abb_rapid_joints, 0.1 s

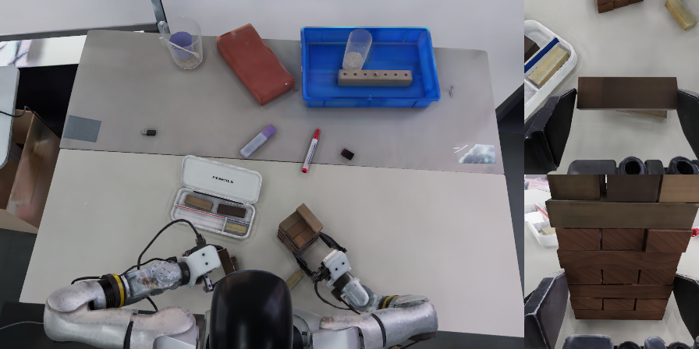R joints -29 -66 100 8 41 -66 -23, 227 -115 35, 75 64 -15, 65 -76 -1, 70. L joints -52 96 -91 -45 -53 1 -4, 171 76 67, 30 -71 -64, -92 -39 0, 69. Camera -16 -16 1086, 37 1 -93, 1 -100 0
T_ROB_R: MoveAbsJ [-28.6,-65.6,99.8,7.7,40.9,-66.4,-23.3], vmax, fine, tool0;
T_ROB_R: g_MoveTo 69.9;
T_ROB_L: MoveAbsJ [-52.3,96.4,-91.0,-45.0,-53.1,1.4,-3.8], vmax, fine, tool0;
T_ROB_L: g_MoveTo 69.0;

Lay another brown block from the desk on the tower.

T_ROB_R: g_MoveTo 56.7;
T_ROB_L: MoveAbsJ [-63.9,86.1,-83.4,-50.5,-71.7,11.9,7.3], vmax, fine, tool0;
T_ROB_L: g_MoveTo 56.5;
